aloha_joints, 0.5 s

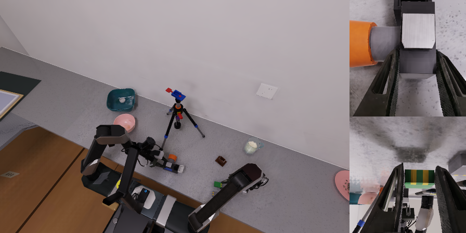R joints -35 128 -71 59 29 37, 244 -406 28, -11 60 -79, -98 -18 0, 27. L joints -51 119 -38 -43 -23 24, 214 -46 56, 8 -82 -57, -100 -9 0, 32. Camera -161 -277 1152, 54 24 -81, 41 -91 0
[-0.885, 2.069, -0.662, -0.752, -0.397, 0.415, 0.36, -0.613, 2.231, -1.247, 1.027, 0.502, 0.639, 0.30]

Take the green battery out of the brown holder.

[-0.885, 2.069, -0.662, -0.752, -0.397, 0.415, 0.00, -0.608, 2.261, -1.222, 0.974, 0.505, 0.648, 0.00]
